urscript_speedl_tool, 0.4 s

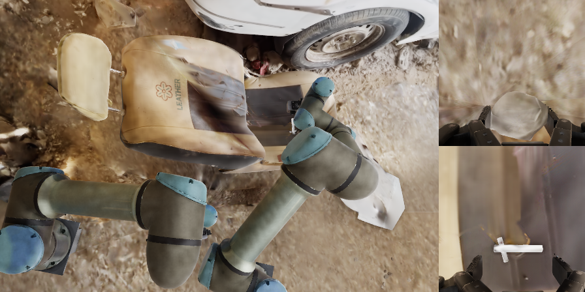R 616 1253 409, 13 98 -13, 4 12 99, 87. L 167 1376 5, -4 100 -1, -98 -4 -19, 67. Camera 1481, 20 95 22, 98 -20 0

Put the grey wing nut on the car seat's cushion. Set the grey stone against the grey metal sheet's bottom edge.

speedl(in_tool([-0.014, 0.002, -0.038, 0.00, 0.00, 0.00]), a=5) # right
rq_move(0) # right
speedl(in_tool([0.000, 0.000, 0.000, 0.00, 0.00, 0.00]), a=5) # left
rq_move(109) # left
